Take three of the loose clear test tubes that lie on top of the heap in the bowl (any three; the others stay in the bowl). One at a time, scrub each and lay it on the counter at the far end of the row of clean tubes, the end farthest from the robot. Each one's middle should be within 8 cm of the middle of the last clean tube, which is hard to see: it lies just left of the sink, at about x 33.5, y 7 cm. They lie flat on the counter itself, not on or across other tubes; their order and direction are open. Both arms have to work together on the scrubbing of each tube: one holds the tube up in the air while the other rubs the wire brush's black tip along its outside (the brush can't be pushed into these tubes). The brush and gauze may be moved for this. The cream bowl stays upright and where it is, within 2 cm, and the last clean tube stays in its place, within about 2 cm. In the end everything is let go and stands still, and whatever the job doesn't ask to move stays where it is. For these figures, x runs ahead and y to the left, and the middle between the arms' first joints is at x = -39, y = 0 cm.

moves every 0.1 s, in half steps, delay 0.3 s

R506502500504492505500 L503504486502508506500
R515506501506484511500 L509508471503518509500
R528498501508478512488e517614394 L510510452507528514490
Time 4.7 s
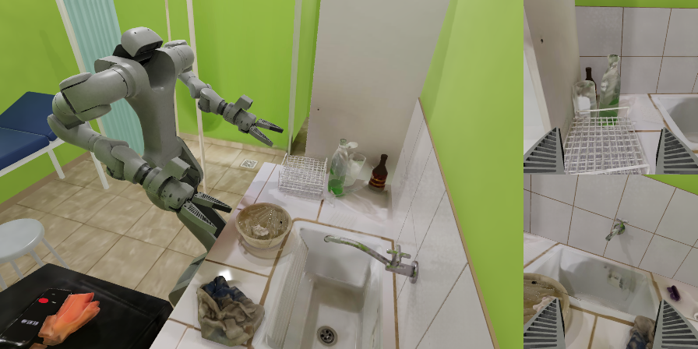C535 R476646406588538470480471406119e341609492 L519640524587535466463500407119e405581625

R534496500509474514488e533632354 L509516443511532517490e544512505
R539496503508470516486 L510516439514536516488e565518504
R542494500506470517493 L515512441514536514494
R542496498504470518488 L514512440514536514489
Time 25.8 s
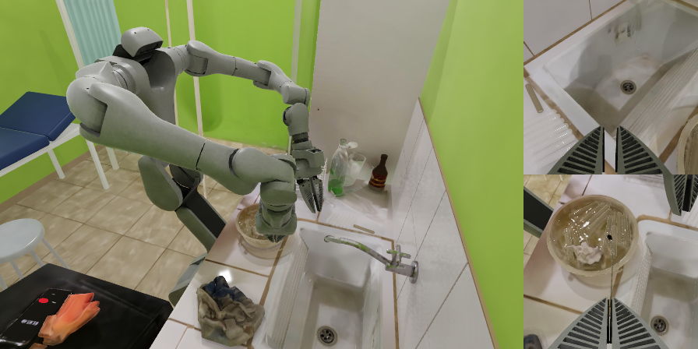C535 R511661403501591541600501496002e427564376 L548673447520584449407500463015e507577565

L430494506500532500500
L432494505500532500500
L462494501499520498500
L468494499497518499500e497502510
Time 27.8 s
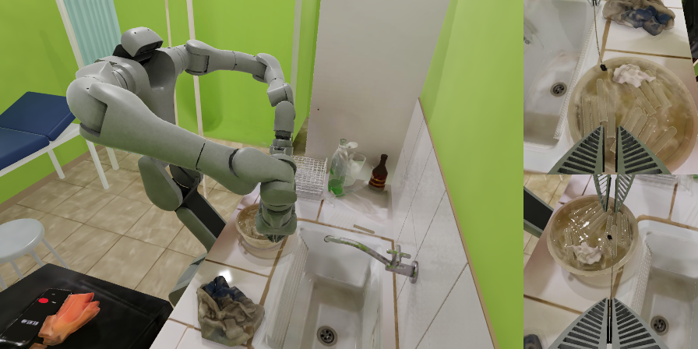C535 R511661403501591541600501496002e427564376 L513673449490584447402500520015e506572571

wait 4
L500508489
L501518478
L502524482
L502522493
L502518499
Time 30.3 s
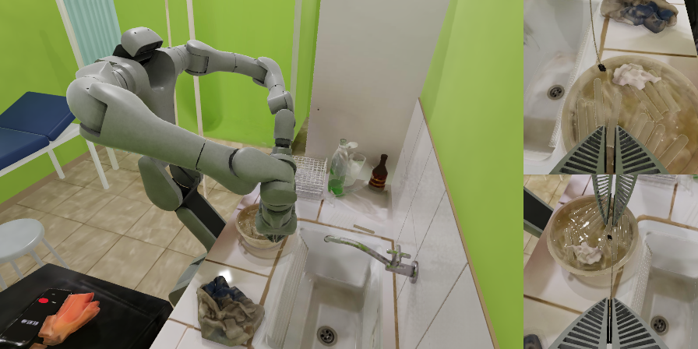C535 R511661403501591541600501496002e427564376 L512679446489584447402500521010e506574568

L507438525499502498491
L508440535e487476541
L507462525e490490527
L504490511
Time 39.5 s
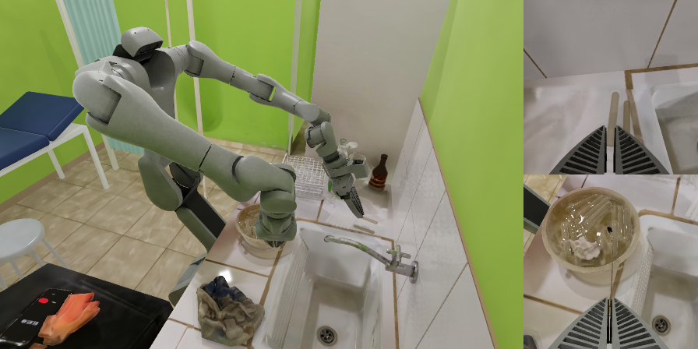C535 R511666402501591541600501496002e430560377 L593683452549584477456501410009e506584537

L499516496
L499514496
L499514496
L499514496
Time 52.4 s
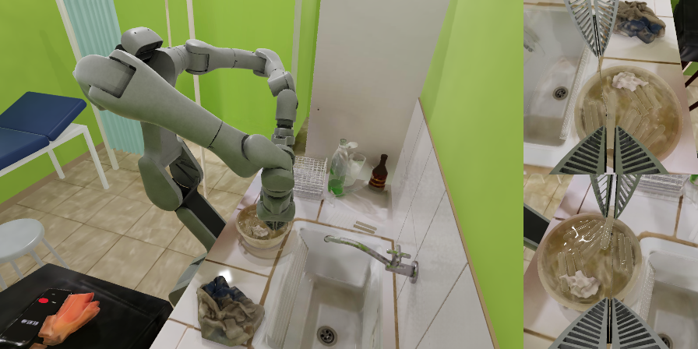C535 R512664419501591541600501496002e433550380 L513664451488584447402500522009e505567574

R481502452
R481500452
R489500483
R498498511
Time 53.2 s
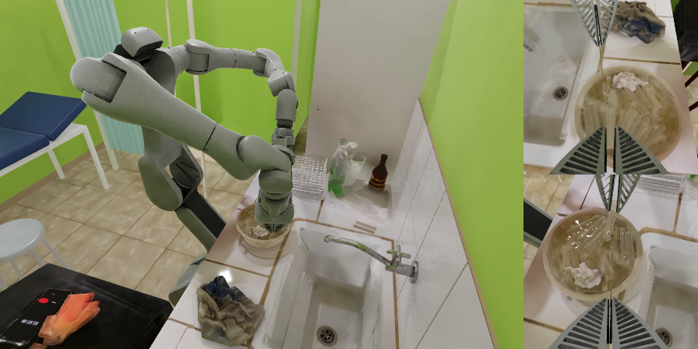C535 R511663416501591541600501496002e431551379 L513664451488584447402500522009e505567574

R501492502
R493492475
R486494456
R484496448
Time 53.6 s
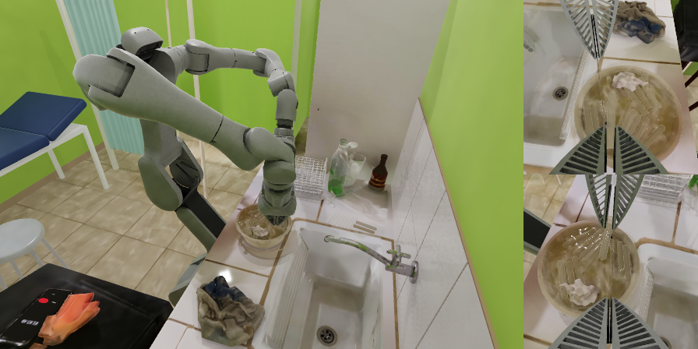C535 R513662421501591541600501496002e433550380 L513664451488584447402500522009e505567574

R490496467
R496496470
R497498467
R496502465
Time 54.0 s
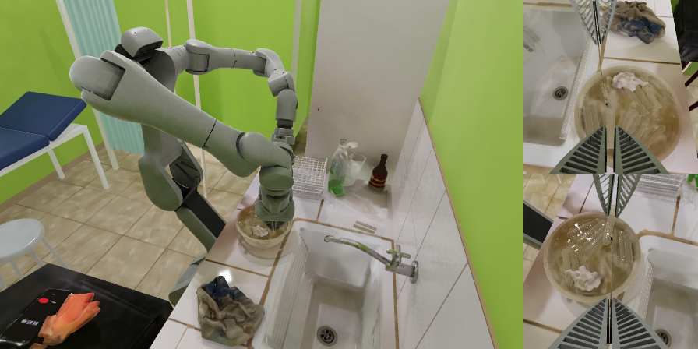C535 R511661414501591541600501495002e430550378 L513664451488584447402500522009e505567574

R493506481
R497502486
R497500486
R499498485
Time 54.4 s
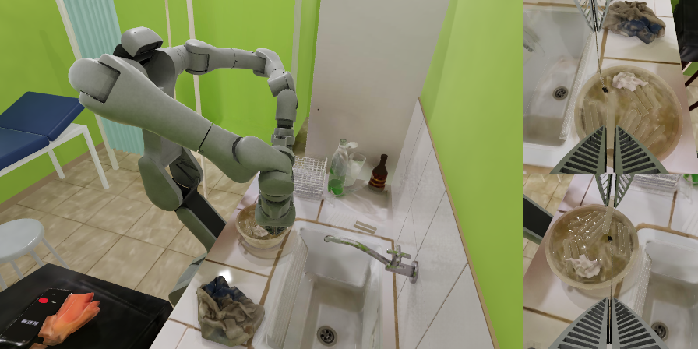C535 R511660408502591541600500495002e429552378 L513664451488584447402500522009e505567574

R499498490
R499498492
R499500492
R499500492
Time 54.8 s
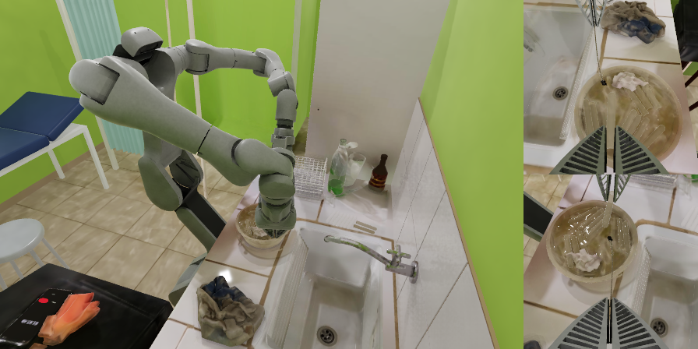C535 R511660405501591541600500495002e429553378 L513664451488584447402500522009e505567574

R500498494
hold
Re503492503
R498502505e503492503
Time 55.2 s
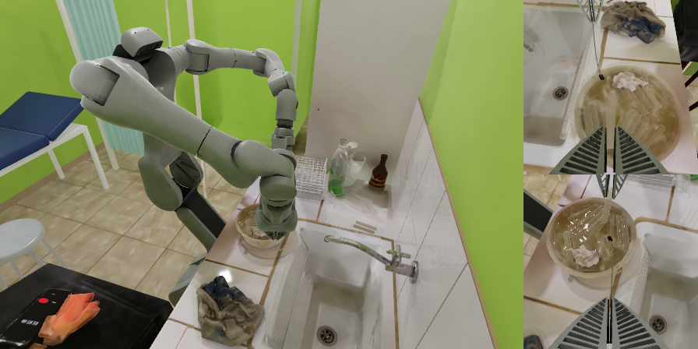C535 R512659403501591540600500495002e430553378 L513664451488584447402500522009e505567574

hold
R503496503
hold
hold
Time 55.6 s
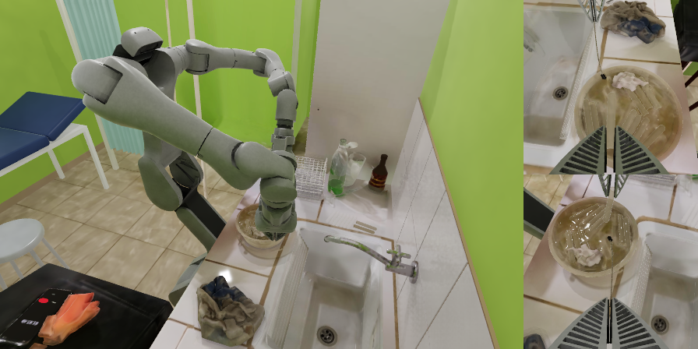C535 R511659403501591541600501496002e430553378 L513664451488584447402500522009e505567574

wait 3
R499502503502502499499 L518502502500488500492
R499506504502504499499 L537502504500478500492
R497508503500506500499 L553506506501470502492
R495508504500508500499 L564506507501464502492
R495506504500508500499 L568510505503462501492
R496506501501508502499 L566512506503462501492
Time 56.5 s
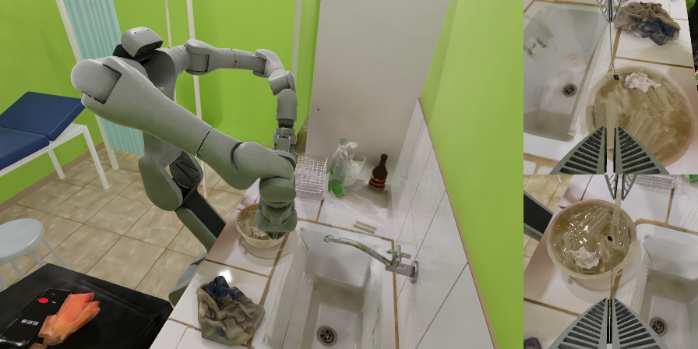C535 R511659404502591541600500495002e430552378 L519664451495584446401501511009e505568575

R497508503501508502499 L563514505501464502492
R496512506500510500499 L563516505501466502492
R494514506502512499499 L563518505501468502492
R494512506503512501499 L565518502499470503492
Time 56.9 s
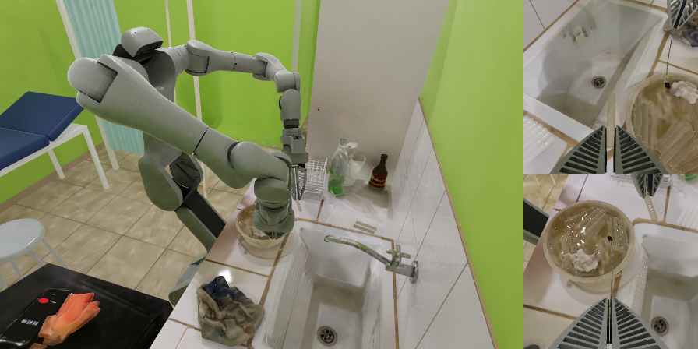C535 R511660405504591542600500490002e428551377 L534664452510584447401501484009e505572574

R494512506501512502499 L564520500499472503492
R494512506500512500499 L567518497498474501492
R494512506502512499499 L566516495498474501492
R494512506502512499499 L566516495498474501492
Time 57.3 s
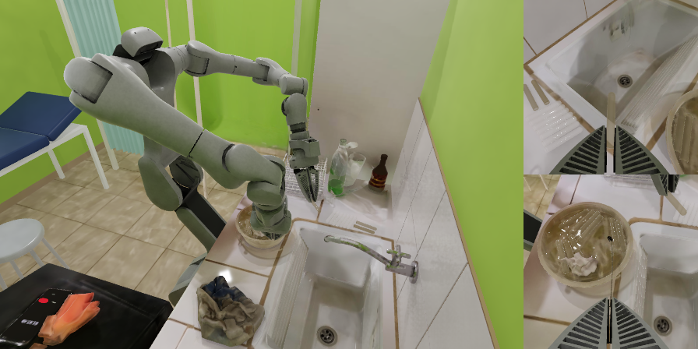C535 R510663407507590542598500482002e425551376 L550669454522585451408501460009e505576570

R494512506501512502499 L566516493498476501492
R493512509501512502499e482512492 L566516493496476501492
R494512506502512499499e478514491 L568516493496474501492
R489518506502512499499 L568518495498474501492
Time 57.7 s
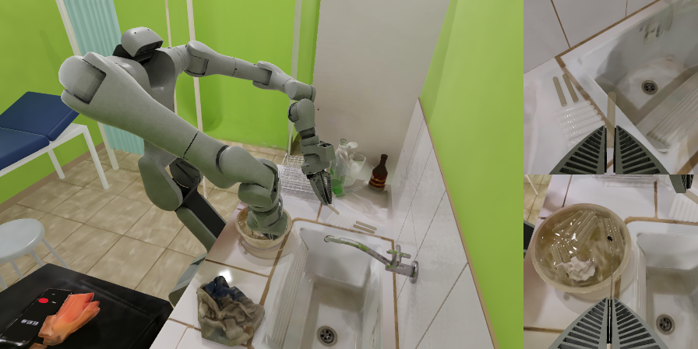C535 R510665409511590543597500476002e423550375 L563672455530585456416501446009e506578566

R489518506501510502499 L568516493497476499492
R494510506501510502499 L568514493497476499492
R493510505500510500499 L568514495498474501492
R493512505500510500499e483512493 L570514494498474501492
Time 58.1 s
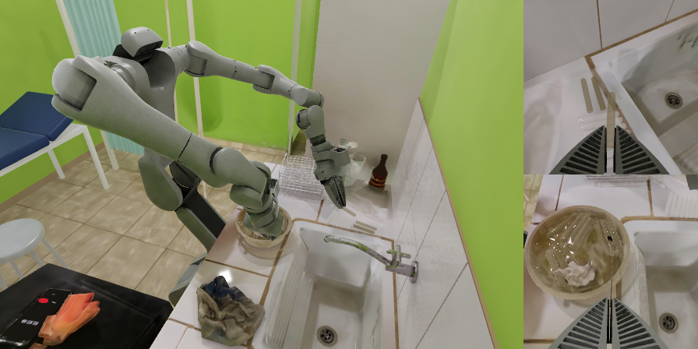C535 R509667411514589543595500469002e420551374 L577676456537585462427501432009e507580558

R494508502501506502499e487514494 L543504491497484499492
R494510500501506502499 L535508492497488499492
R490514501501506502499 L538516495497488499492
R492512503 L538518493497488499492
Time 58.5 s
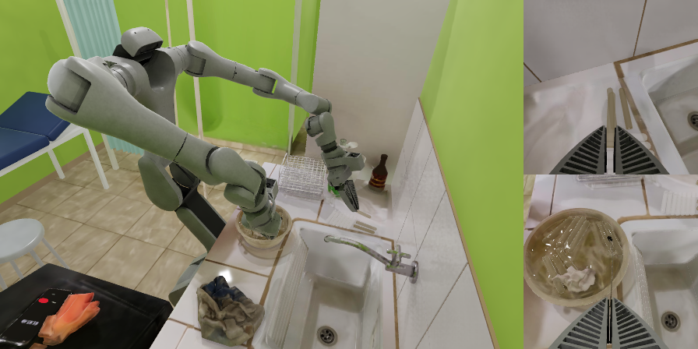C535 R509668412517589542593500463002e417552373 L590680457542585468439501421009e508581548

R494508500 L522506490497492499492
R494518500 L509510490
R495526498 L506514492
R493530498 L504520494
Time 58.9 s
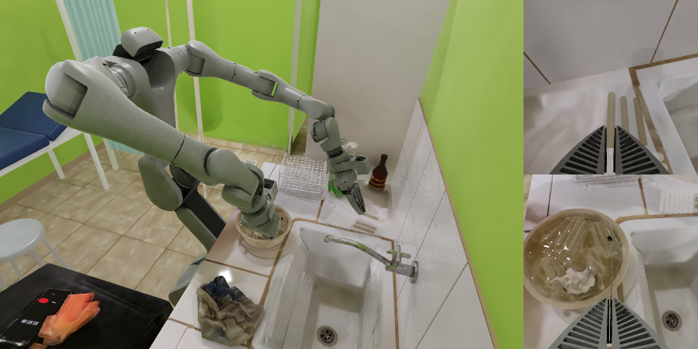C535 R508669413518589542592500461002e416553373 L596684457545585472446501416009e507581541

R496526499 L502516495
R496520501 L502514495
R498516501 L502510493
R497516499 L502510493
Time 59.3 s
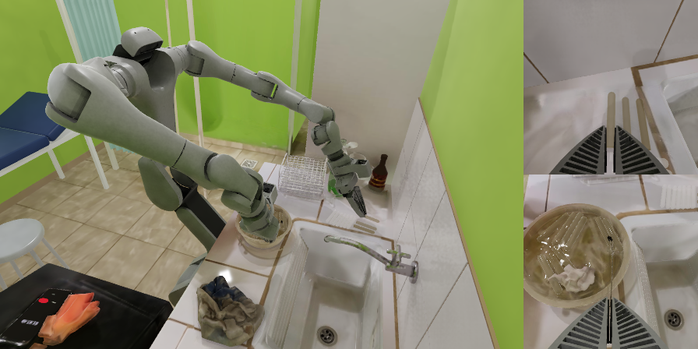C535 R508673412518589542592500460002e417555373 L597687457546584472446501416009e507581539

R497516499e497516497 L502508493
R496516499e497516497 L502510495
R490520497 L502508495
R490514497 L502504495
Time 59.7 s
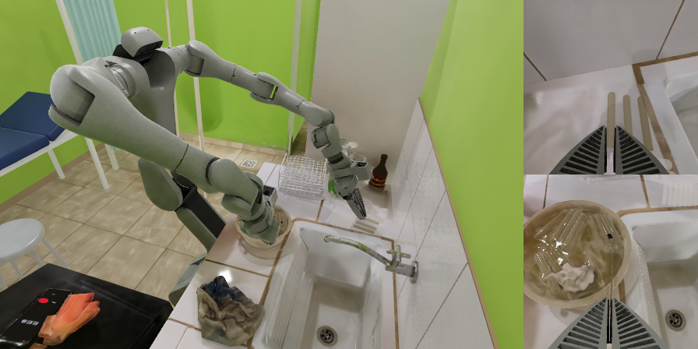C535 R508675413519589542592500460002e418556373 L597689457546584472446501416009e507582537

R494508496 L502498493
R497506497 L500498494
R495506498 L502496493
R495506498 L502496495
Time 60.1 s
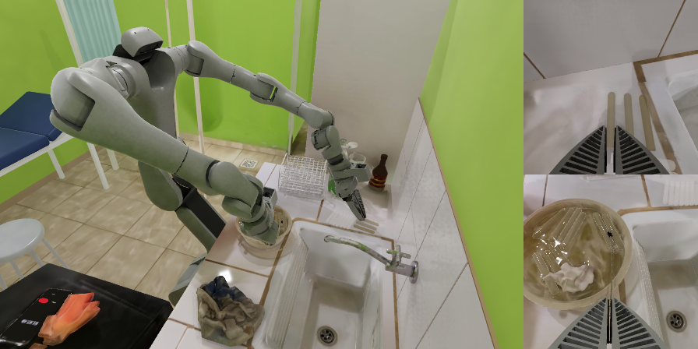C535 R508676413518589542592500460002e417558373 L598691457546584472447501416009e506582536

R497506497 L501498497
R497504499
hold
hold
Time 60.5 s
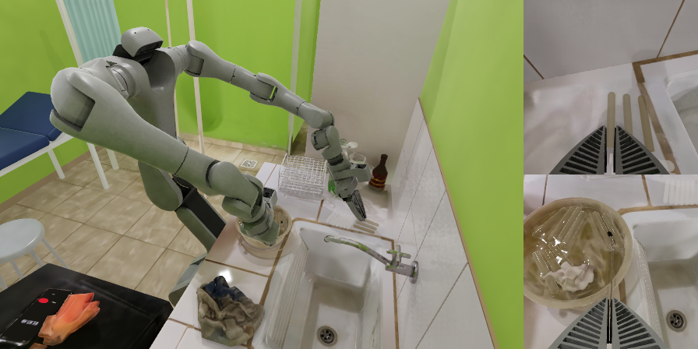C535 R508676413518589542592500460002e417558373 L598691457546584471446500416009e506583536

hold
hold
R500500500500502500517 L499500498500498500514
R500500500500502500517 L499500498500498500506
R500500500500500500513 L499500498500500500505
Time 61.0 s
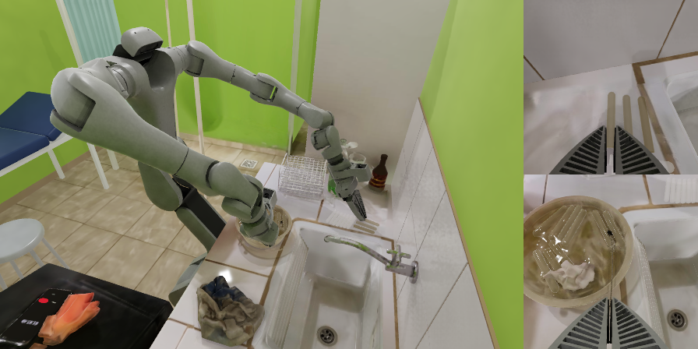C535 R508677413518589542592501460002e417558373 L598691456546584471446500416009e506583536

hold
hold
hold
hold
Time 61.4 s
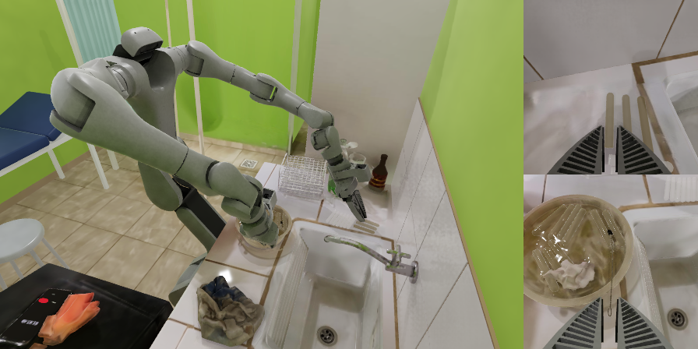C535 R508677412518589542591501459016e417558373 L598691456546584471447500415015e506583536

R496476495 L501476502
R493456487 L498454501
R492434477 L480432503
R492426471 L462424505
R494422470 L450432507
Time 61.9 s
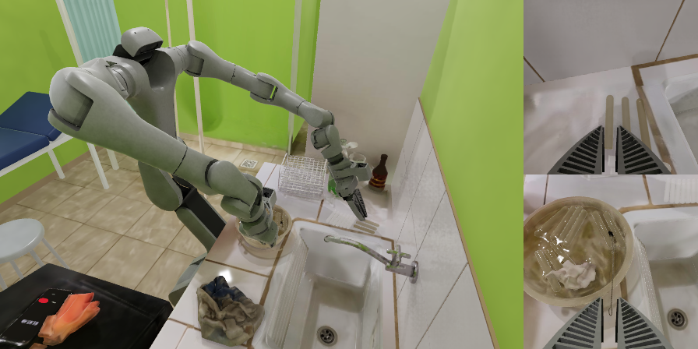C535 R507673412518589542592501460016e415556372 L598686456546584471447500415015e507582539

R494422470e460490495 L444444510
R497452480e473500495 L464472507
R499482492 L485496505
L496506506
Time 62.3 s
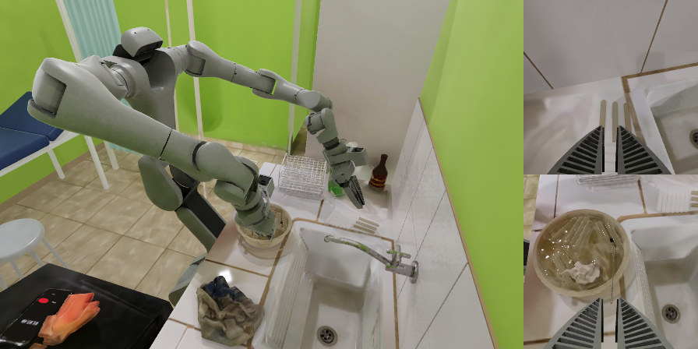C535 R505661408517589542592501460016e411552372 L591672456547584471447500415015e508581547

L495504504
L494504502
L494504502
L496502501
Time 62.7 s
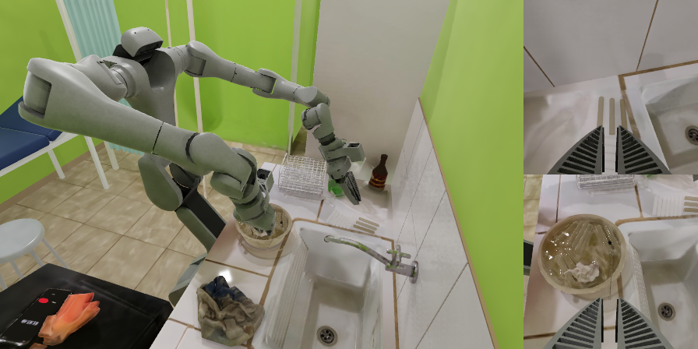C535 R505657406518589542592500460016e408552371 L588670456547584471447500415015e508582551

hold
hold
hold
hold
hold
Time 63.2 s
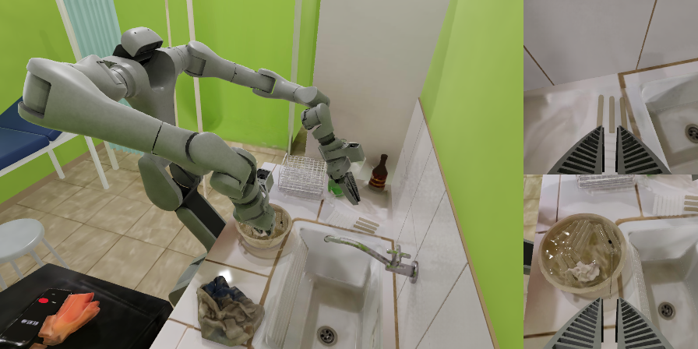C535 R505657406518589542591500460016e408552371 L588670456546584471447500415015e508582551

hold
hold
hold
hold
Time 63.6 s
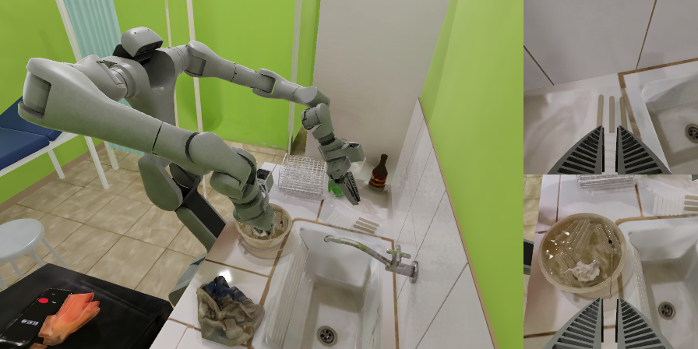C535 R504657406518589542591500460016e408552371 L588671456546584471447500415015e508582551

hold
hold
hold
hold
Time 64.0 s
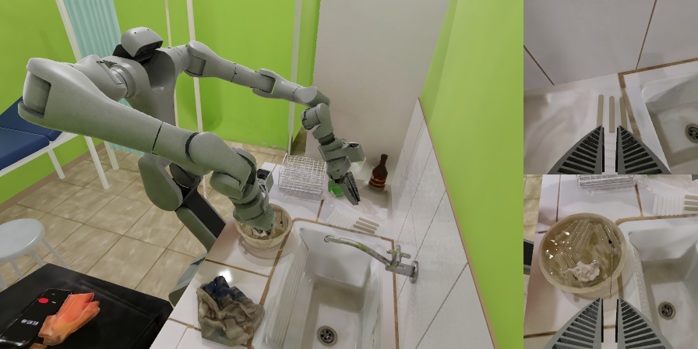C535 R504657406518589542591500460016e408552371 L588671456546584471447500415015e508582551

done
